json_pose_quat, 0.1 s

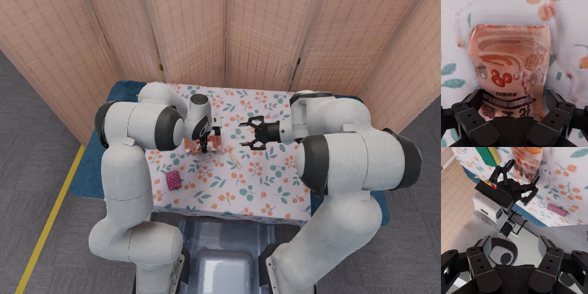R 448 -57 221, 11 93 -35, -84 -10 -54, 65. L 526 116 11, -1 0 -100, -99 -13 1, 85. Camera -136 12 1105, 51 2 -86, 3 -100 0
{"right": {"position": [0.448, -0.057, 0.221], "rotation": [0.522, -0.704, 0.421, 0.234], "gripper": 0.065}, "left": {"position": [0.526, 0.116, 0.011], "rotation": [0.003, 0.752, -0.659, -0.004], "gripper": 0.085}}

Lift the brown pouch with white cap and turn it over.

{"right": {"position": [0.448, -0.058, 0.221], "rotation": [0.523, -0.703, 0.422, 0.234]}, "left": {"position": [0.527, 0.115, 0.009], "rotation": [0.004, 0.752, -0.659, -0.006]}}
